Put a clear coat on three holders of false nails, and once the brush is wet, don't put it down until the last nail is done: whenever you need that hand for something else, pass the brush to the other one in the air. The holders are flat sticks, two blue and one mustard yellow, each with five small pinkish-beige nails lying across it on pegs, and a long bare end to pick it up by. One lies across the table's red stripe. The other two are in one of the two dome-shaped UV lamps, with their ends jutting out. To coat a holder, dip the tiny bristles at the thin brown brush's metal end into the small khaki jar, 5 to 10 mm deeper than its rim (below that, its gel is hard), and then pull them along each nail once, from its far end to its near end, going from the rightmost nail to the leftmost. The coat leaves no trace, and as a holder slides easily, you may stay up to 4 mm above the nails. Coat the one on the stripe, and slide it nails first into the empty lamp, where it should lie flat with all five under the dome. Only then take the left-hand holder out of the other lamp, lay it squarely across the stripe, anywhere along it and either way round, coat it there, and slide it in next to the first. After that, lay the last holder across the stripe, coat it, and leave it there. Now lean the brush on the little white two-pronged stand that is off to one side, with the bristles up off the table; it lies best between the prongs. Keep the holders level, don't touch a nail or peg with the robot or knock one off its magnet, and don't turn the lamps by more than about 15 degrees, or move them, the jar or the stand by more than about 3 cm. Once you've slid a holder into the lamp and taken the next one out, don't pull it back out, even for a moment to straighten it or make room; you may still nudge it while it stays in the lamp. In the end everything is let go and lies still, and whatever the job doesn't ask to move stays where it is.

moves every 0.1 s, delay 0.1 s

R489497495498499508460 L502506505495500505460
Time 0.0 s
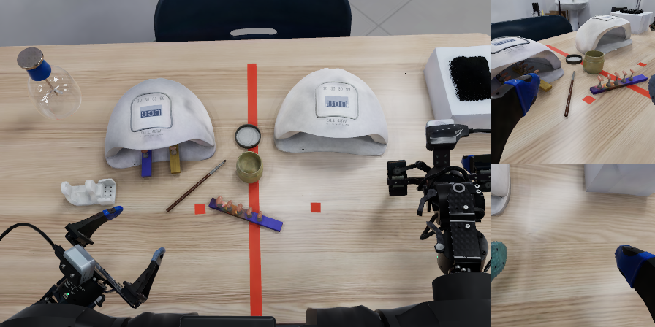C566 R575703337519575564598479496094e556651251 L451689307569494572572500431094e427649239

R478494489495499516460 L505512510489501511460
R475491487495499518460 L505511512488502513460
R475490487496499518468 L505510513489503513463
R475491486496499519480 L505510513489502512476e488492504
R474492486495499519493 L505510513489502512491e487492506
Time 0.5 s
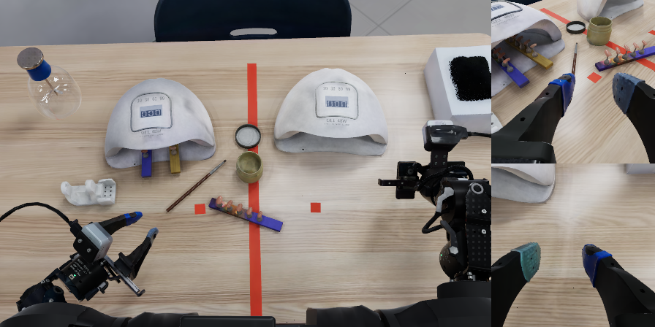C566 R564700331496582557600506498033e556651249 L452696312568522570572500431029e425648238

R474492487495499519500 L508513510487504513500
R474492487495499519500 L508511512488503512500
R474492486495499519500 L507510512489503512500
R474492487495500519500 L506509514489502512500e493497517
R474492487495500519500 L508509514489502512500e493497521
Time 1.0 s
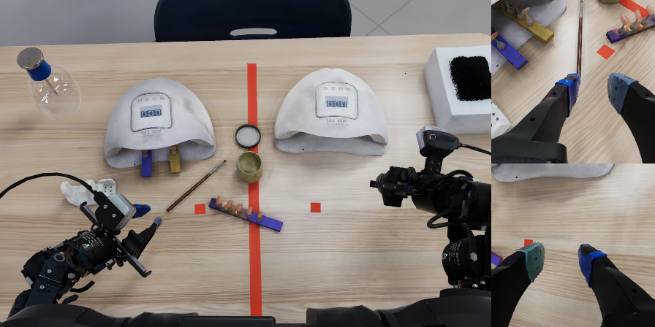C566 R550696324466581548592540499030e554652247 L453704318560553560571499429025e423646242

R475492487495499519500 L507512511488504514500
R475492486494499519500 L507512512488503513500
R475492486494500519500 L509511513488502512500
R475493486494500519500e502498492 L508506507493502506500e499498518
R475493486495500519500e504498492 L505501502e493494510
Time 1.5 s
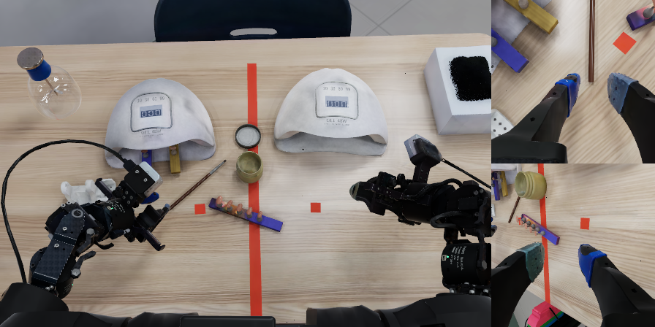C566 R536691318438568539573568496030e552653245 L455709324548575545569499428025e423647251

R478495486494499516500 L498502498
R481496488494499514500 L500501498
R484496491496500512500
R491499494497501507500
R493500495498501506500 Le494494505
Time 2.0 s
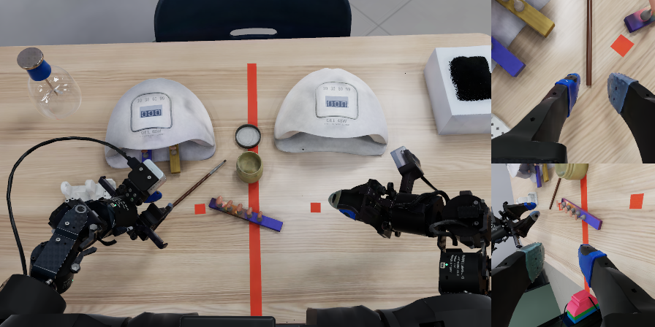C566 R526688312422554533554584490029e551653243 L456710324548576543568499427025e421646254

R492498495498500507500 Le493493506
R492499495497500506500
R493499496498500505500
R493499496498501506500
R494499496498501506500
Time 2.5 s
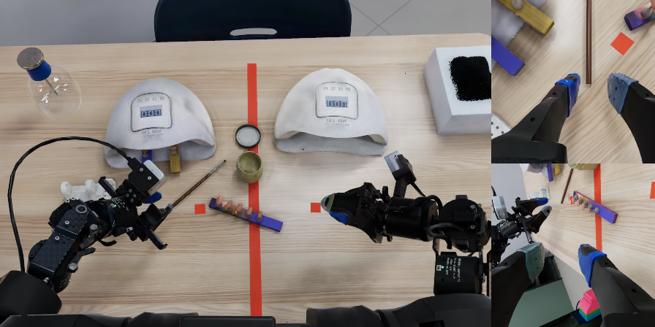C566 R522686311418548531546588489030e550653243 L455710324547577543568499427025e420644255

R494499496498500505500
R496499497499500504500 Le495494505
R498500498 Le495495505
hold
hold
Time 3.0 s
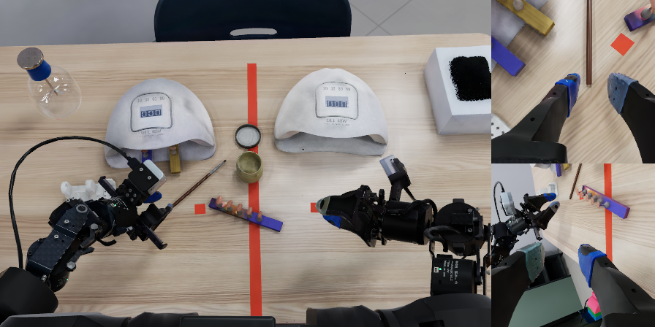C566 R520686309415543530542590487029e549653242 L455710324548577543568499427025e419643256

hold
hold
hold
hold
hold
hold
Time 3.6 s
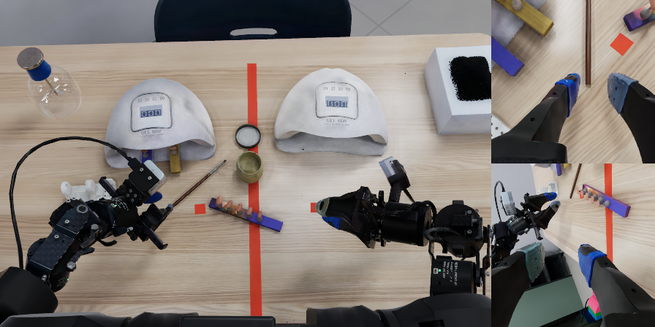C566 R520686309415543530541590487029e549653242 L456710324548577543568499427025e419643256

hold
L505508505
L509515510
L511520510500500501500
L510520508
L507515505
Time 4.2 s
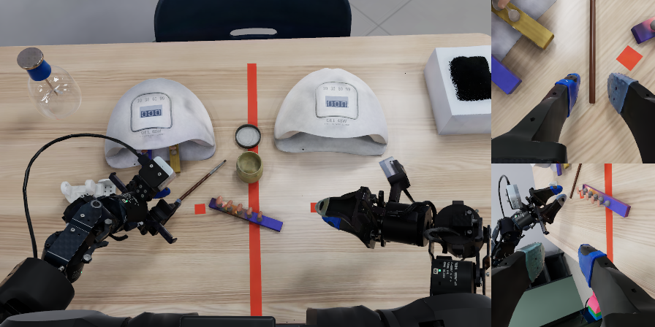C566 R520686309415543530541590487029e549653242 L460715328548576544568500427025e423646260

L505510503
L502506501499500501475
L502503499499500500475
L500502499499500500489
L500503498
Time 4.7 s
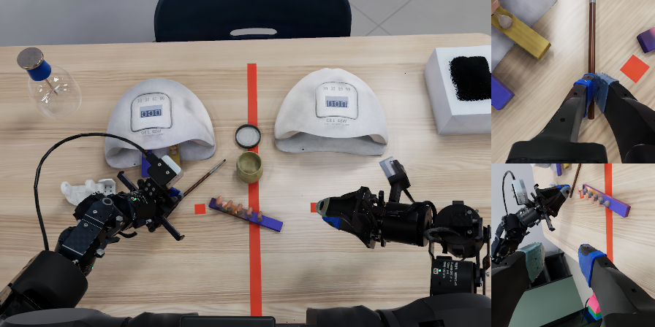C566 R520686309415543530541590487029e549653242 L461717329548576545568500427000e426647263

L500503499
L500503498
L500491497
L501478498498499499500
L504477497497495493500e486492494
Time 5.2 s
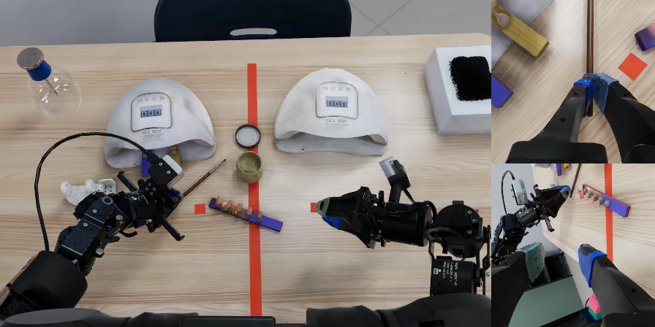C566 R520686309415543530541590487029e549653242 L461716329547577543568499427000e426647262

L507483497495491488500e491494495
L507493491492491488500
L508493491492490487500
L506492494493489486500
L506492494493489486500
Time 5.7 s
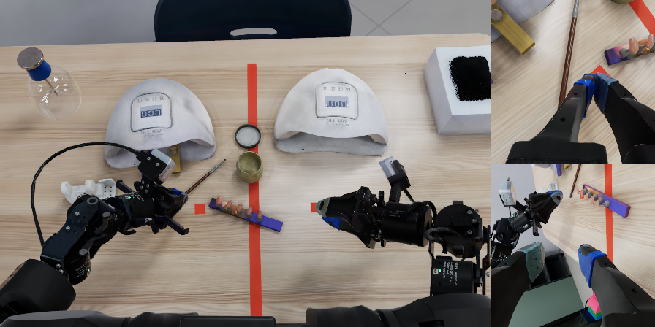C566 R520686309415543530541590487029e549653242 L465709325557570543577473442000e422646258

L506492493492489486500
L508492493492489486500
L508492493492489486500
L508492492492490486500
L512490490492490486500
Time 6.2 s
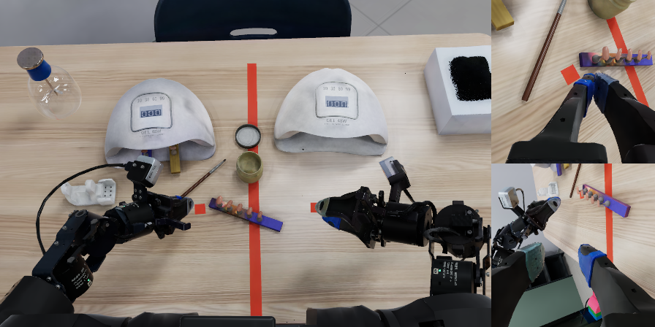C566 R520686309415543530541590487029e549653242 L468706322564562544577449461000e423647253

L514488488492489486500
L519484484492489486500
L521482480492489486500
L524479478494491486500
L524479479494491487500
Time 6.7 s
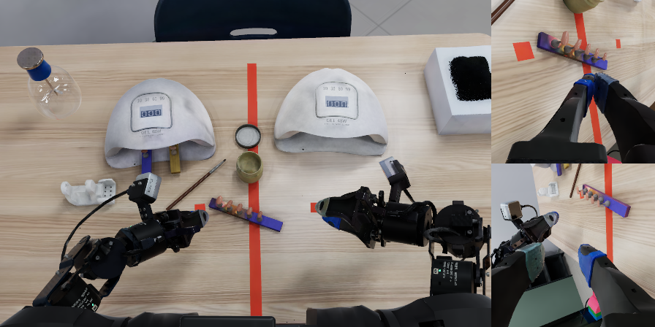C566 R520686309415543530541590487029e549654242 L478699312570553549565425487000e424647242

L519483485496493490500e514504474
R485500501 L518483486496493491500e518505472
R472500501 L516483485495492491500
R467499500 L517484484496494491500
R481499500 L510489492498495494500
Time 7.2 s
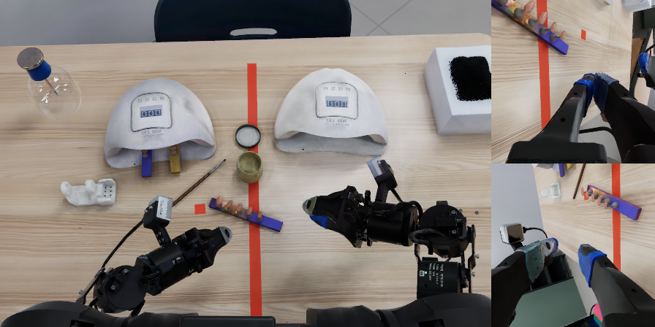C566 R513686310415542531540591487029e546654241 L486693304572546552554416500000e429648232

R485499500 L507491495498496495500e517502483
R485500500 L507491494498496495500e520502481
R482500499 L508491493498496495500
R486500499 L506493495499497497500
R489500499 L504494496499497498500
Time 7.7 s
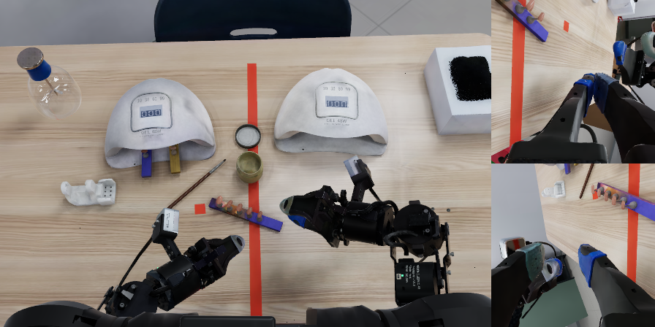C566 R506686310415542531540591487029e542655241 L491689300572542555546411508000e435648224

R491500500 L503494497499497498500e514499489
R492500500 L504495497499498498500e517500488
R491500500 L503495498499497497500
R491500500 L502495497500497498500
R493500499 L501496498
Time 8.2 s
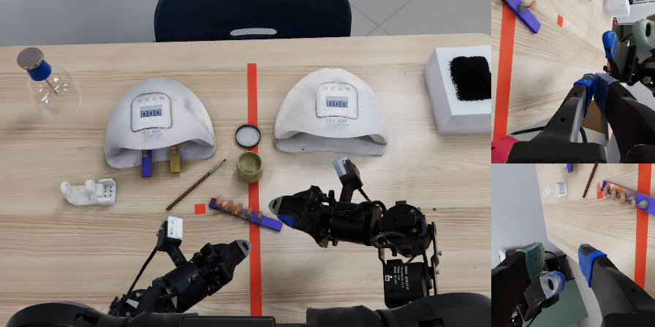C566 R501686310415542531540591487029e540655240 L493687297572541556542410512000e440647220

R496500500e505499499 L501497500
R498500500e506499499 L500497501e506501498
L499498501e506501498
L499498502
L499499502
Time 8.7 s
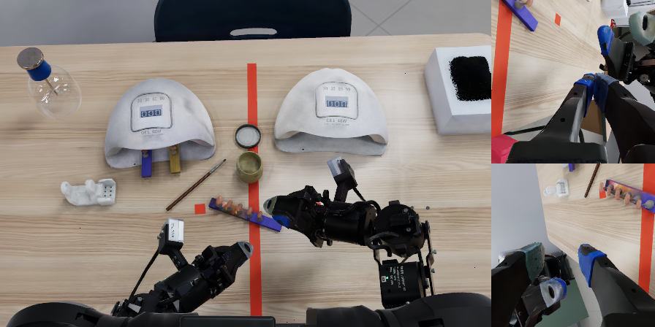C566 R500686310415542531540591487029e540655240 L494687297571540557541410512000e442647219

hold
hold
hold
hold
hold
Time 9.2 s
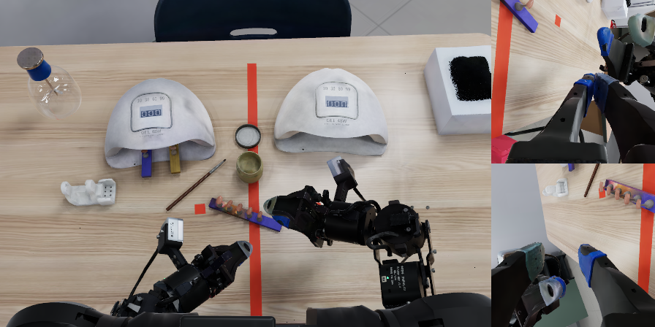C566 R500686310415543530540591487029e541655240 L494686297571540558542410512000e441647220

hold
L492504505503505505524
L485509510506509511524
L479513515509510515516
L480514513508511515500
L479514513508511515500
L479514514508511515500
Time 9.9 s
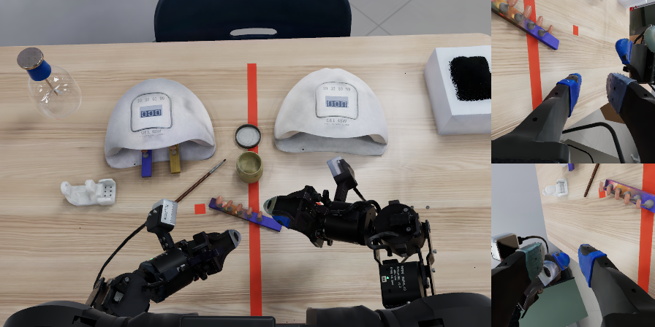C566 R500686310415543530541590487029e541655240 L487690303571547552559419493023e435649226

L479514514508511515500
L480514513508511514500
L481514511507511514500
L481515511507511515500
L481514512507511515500
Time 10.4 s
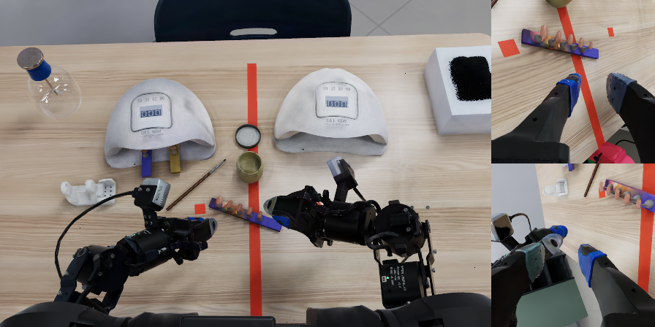C566 R500686310415543530541590487029e541655240 L476696311566559546574442466023e429649237

L481514512507511515500
L480514513508511515500
L480514513508511514500
L480514513507511514500
L479513513507510514500
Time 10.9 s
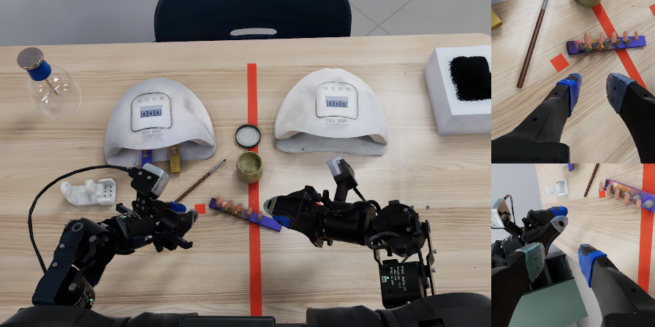C566 R500686310415543530541590487029e541655240 L467702317560568543577466446023e426649244

L481512512507509513500
L484511509506508511500
L487509506504507509500e490492513
L491506503502504505500e489491510
L491506503502503505500
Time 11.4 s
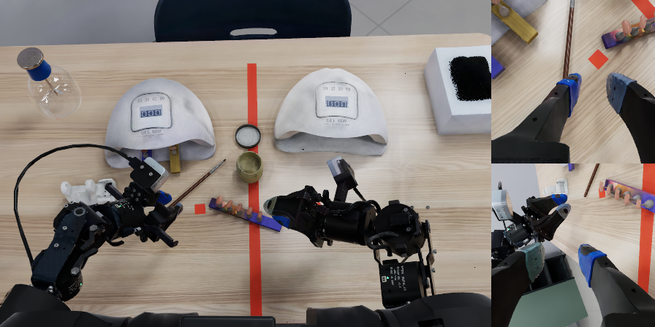C566 R500686310415543530541590487029e541655240 L460706322552574543573488432023e423647251

L492506503502503505500
L492505503502503505500
L492505503502503505500
L492505503502504505500e493493509
L492505503502503504500e492492509
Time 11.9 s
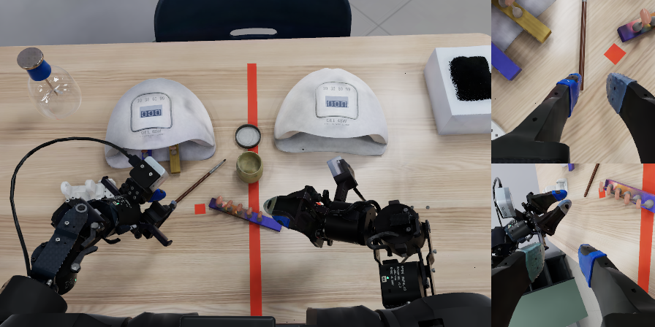C566 R500686310415543530541590487029e541655240 L458708324549575544570496428023e422646253

L492505502501502504500
L495504500
L497502499
L498502499
L498502499
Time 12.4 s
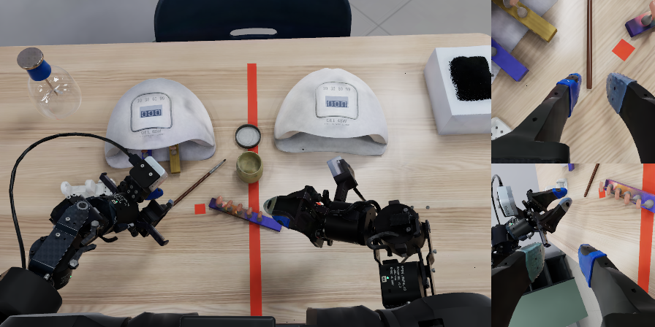C566 R500686310415543530541590487029e541655240 L456709325548576544568500427023e420644256

L498502499
L498501499
hold
hold
hold
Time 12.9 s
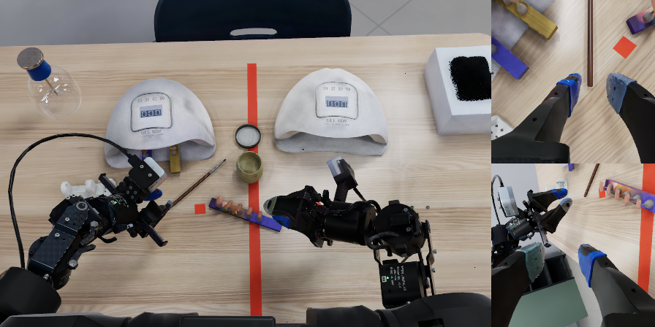C566 R500686310415543530541590487029e541655240 L456709325547577543568500427023e420645256

hold
L504508503
L507514506
L509516506
L505510504
L504508503
L505507503
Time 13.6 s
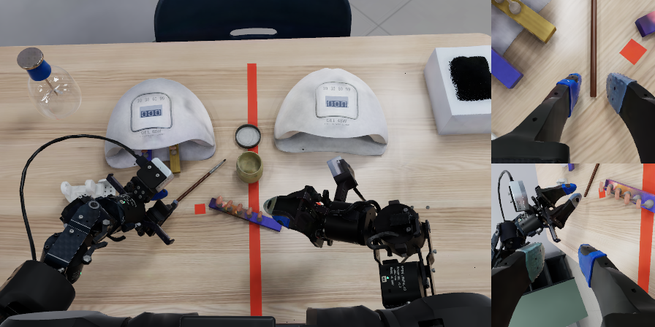C566 R500686310415543530541590487029e541655240 L457715327547577544568500427023e423646259

L506507503e503499510
L505507503e502498510
L503506503
L502506503
L506505503
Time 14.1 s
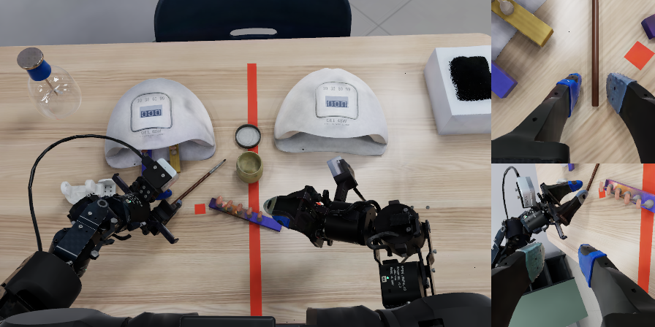C566 R500686310415543530541590487029e541655240 L459718328547577543568500427023e425647262

L505504503
L503502502500500500477
L502501500500500500477
L502501499500500500490
L502501499500500500495
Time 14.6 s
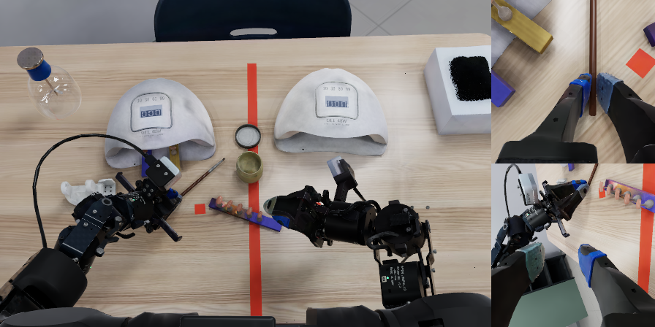C566 R500686310415543530541590487029e541655240 L460719329547576544568500427006e426647264

L502501500500500500495
L502500500500500500495
hold
hold
hold
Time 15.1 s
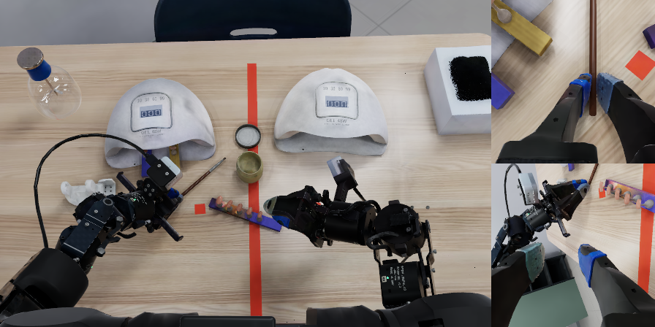C566 R500686310415543530541590487029e541655240 L460719330547576544568500427006e426647263

hold
L501489499499499499495
L501476498
L507474494497495493495
L514478490495491488495
L517484484493490486495
L516484485493490486495
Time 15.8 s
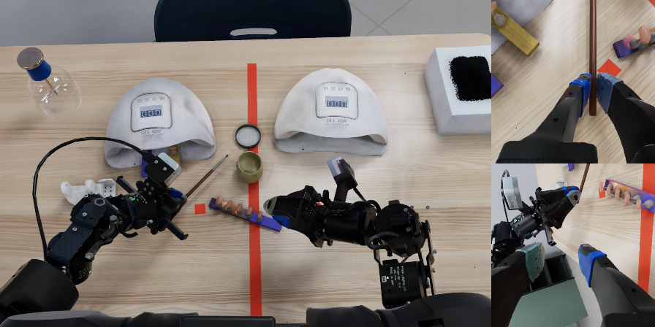C566 R500686310415543530541590487029e541655240 L464711325551575542574487434006e423646258

L516484486493490486495
L516484486493489485495
L515485485493489485495
L515485485493489486495
L515484486493489486495
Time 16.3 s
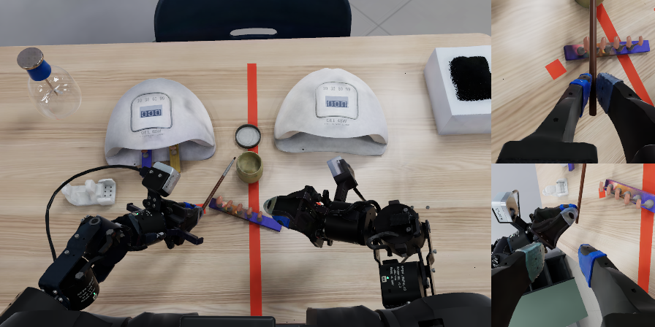C566 R500686310415543530541590487029e541655240 L473704316561566543578457455006e422647248

L516484486493490486495
L516484486493490486495
L518484485493489485495
L518484485493489485495
L517483486493489485495
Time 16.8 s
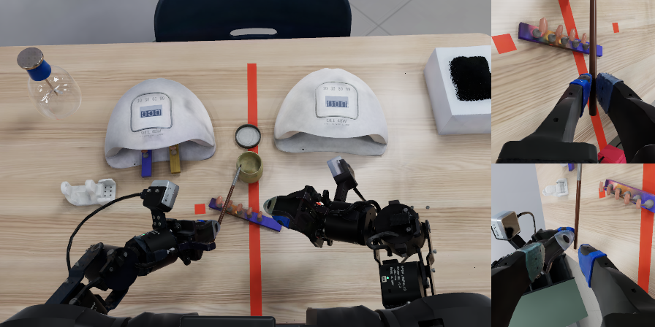C566 R500686310415543530541590487029e541655240 L482698307568557546571433478006e423646239

L516483488493488485495
L516483487493488485495
L509489493496493491495
L508490495497494493495
L508489495497492492495e516502481
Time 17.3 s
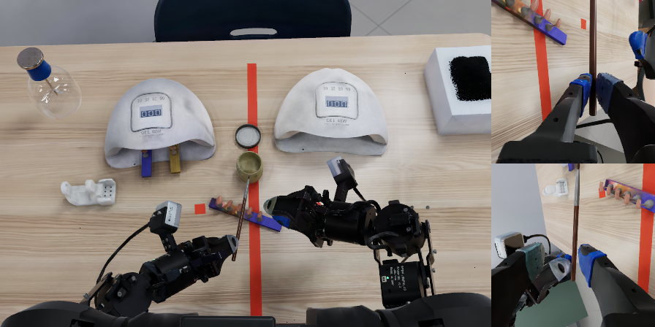C566 R500686310415543530541590487029e541655240 L488693301571549550559420495006e426646232

L510489492496492491495e519502478
L504493497498495494495
R500501498 L503493499499496496495
R499502497 L503494498499495496495
R498502498 L505493497498495495495e515500487
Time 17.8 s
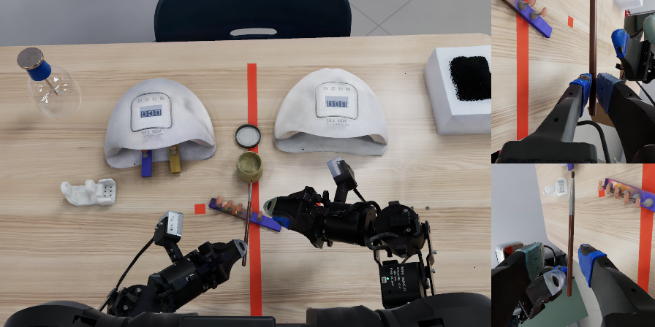C566 R500686309415543530541590486029e541655240 L492690298571545554551414505006e432646225

R498501499 L504494498498496495495e517501487
R498501498 L503494499499496495495
R497501497499500500500 L502494498499496496495
R497501498 L502494499499496497495
R497500500 L500496502501497498495e510500494
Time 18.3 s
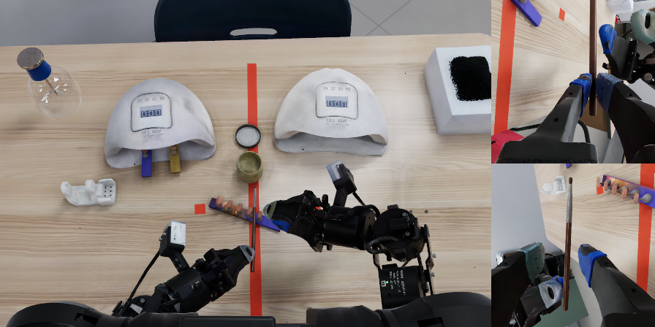C566 R500687308415543530541590486029e541655239 L494688295572542556544411512006e437646220

L499497503e508501496
L498499502
L498500501
L498499502
L498499502
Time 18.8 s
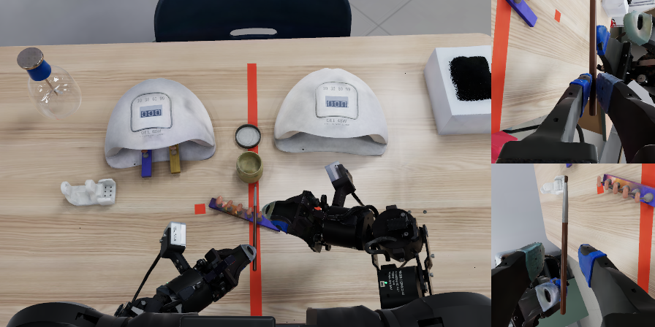C566 R499687308415543530541590486029e540655239 L495687296571541557541410513006e439646219

L498500502
hold
hold
hold
R493504502
R485508504500501500500
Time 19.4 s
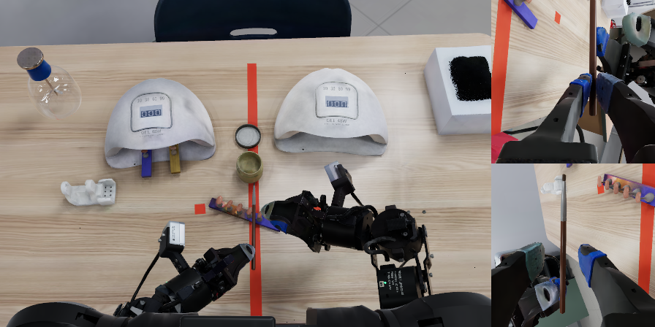C566 R499687308415543530541590486029e540655239 L494687296571540558541410512006e439646219

R480509506
R481509506501501500500
R489505504501501500471 Le509501497
R496501501500500500471 Le509501497
R501500501500500500486
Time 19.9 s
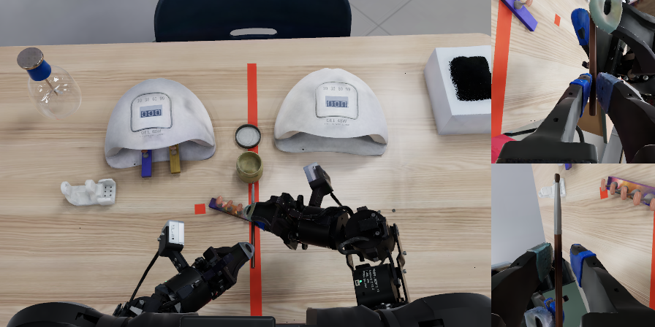C566 R491691310415543532540590485010e536656241 L494687296571540558541410512006e440646219

R502500502
R502500502
R502500502
L501499499500501500523
L501499499499501500523
L500500500499500500516
hold
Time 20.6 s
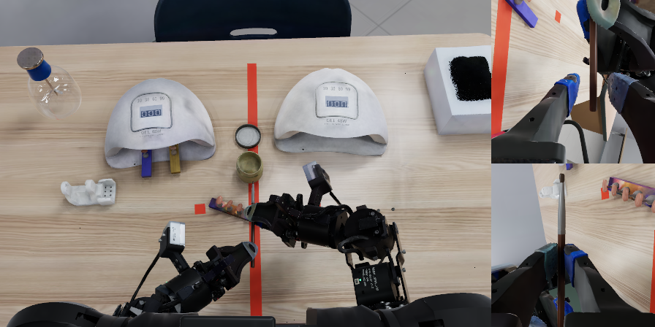C566 R491691311415543532540590486004e536656241 L494687296571541557541410512026e441646218

hold
hold
hold
L488494493
L476489485
Re507499500 L479492486
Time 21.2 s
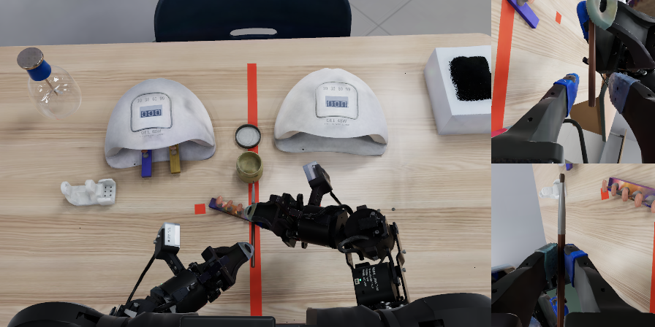C566 R491691311415543532540590486004e536656241 L490685293571541558541410513027e440644216

Re508499500 L477497494e496491491
R498500498 L469499498e497494495
R498499499 L472502501
R497503509494500498497 L473505500
R496507519488501496497 L468504501
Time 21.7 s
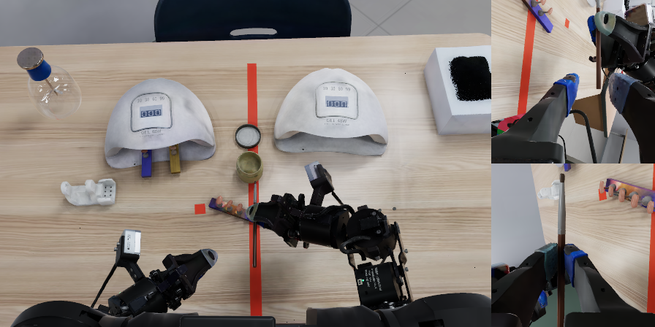C566 R491692311416546530542589481004e537656244 L478683292572539558541409512027e436640213

R497503520491501496497 L470505501e502501500
R495505520489501496497 L486504499e514505497
R495509523484502495497 L497502501
R496503519490501497497
R497503516492500497497e503495525
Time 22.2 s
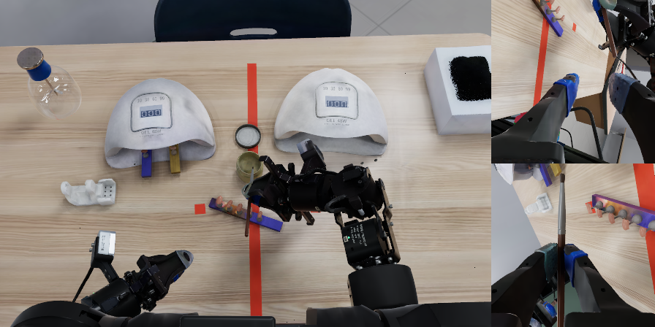C566 R490694323421557523547580463004e536656258 L471684292571540558541410513027e438641213

R497508514489501496497e503494528 Le518506498
R499506519490501495497 Le522508498
R501504512494501497497 L499500502
R500506507496501498497
R498509504495500498497
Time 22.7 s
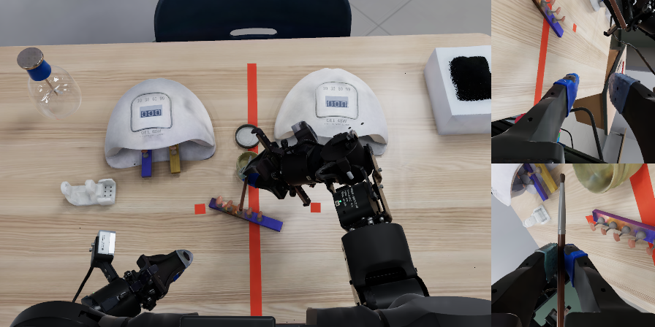C566 R489697329424563515550572451004e535653268 L470684293571541558541410513027e442643213

R499508505496500498497 Le519506500
R500504505 Le521506500
R500506502
R500508501
R500508501
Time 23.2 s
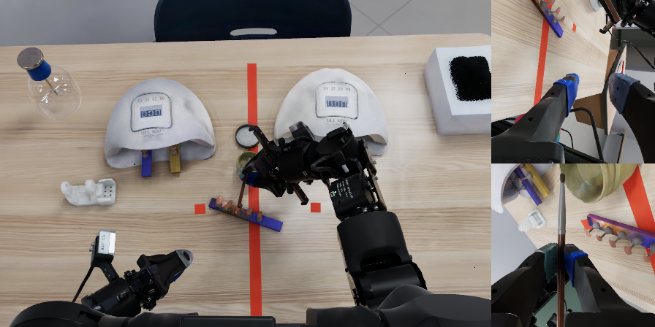C566 R489699330425565512551569448004e534652272 L470684293571540558541410513027e445644214

R500507501
R500504501 Le510502500
Le509502500
hold
hold
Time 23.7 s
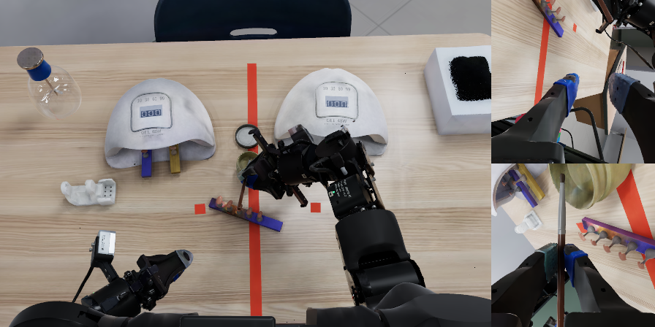C566 R488702330425565512551569448004e534651272 L470684292571540558541410513027e447644214

hold
hold
hold
hold
hold
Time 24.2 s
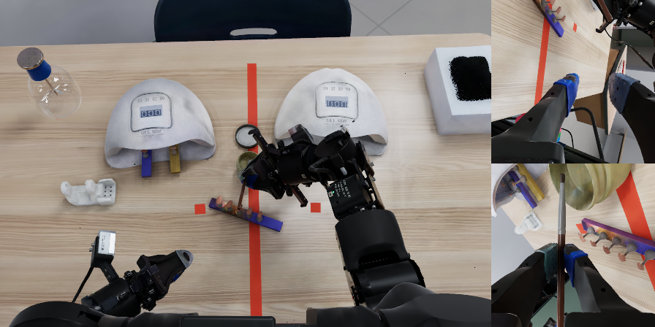C566 R489702330425565512552569449004e534651272 L470684292571540557541410513027e447645214

hold
R500502500
R500505499
R500507498
R499507497
R499503498
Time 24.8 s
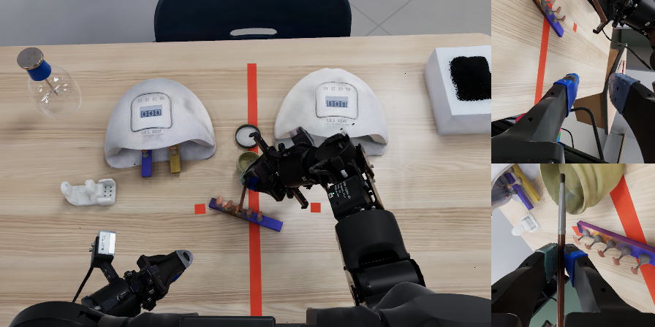C566 R489704330426566513552568449004e534651272 L470684292571540557541410513027e448645214

hold
hold
hold
R499489499
R499478499
R507483488500495501497
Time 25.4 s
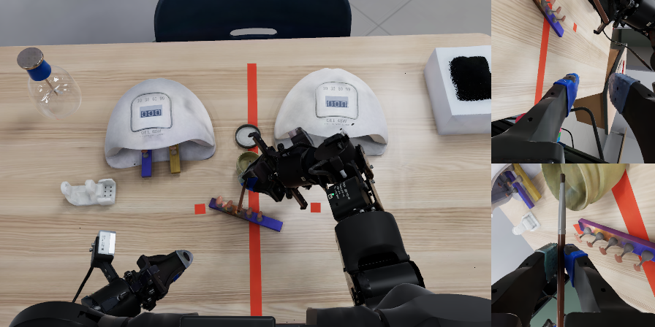C566 R488700329425565512551569448004e535652271 L470684292571540557541410513027e448645214

R517496475500490502497
R522508467499489501497
R519509470499490501497
R515507476500492502497
R511505484500495501497
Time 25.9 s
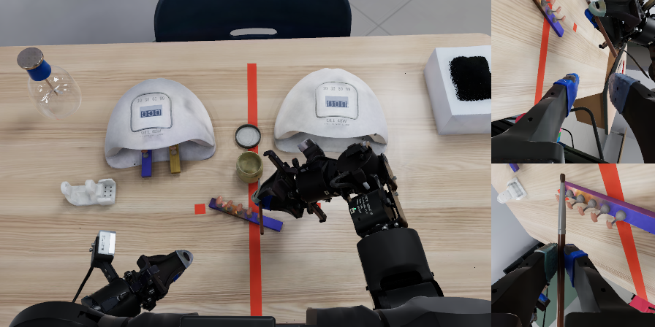C566 R495700318422562500556571457004e541653266 L470684292571540557541410513027e448645214

R508505485499496500497
R505504487500496501497
R505504487500496500497
R505504489
R504503492500498500497
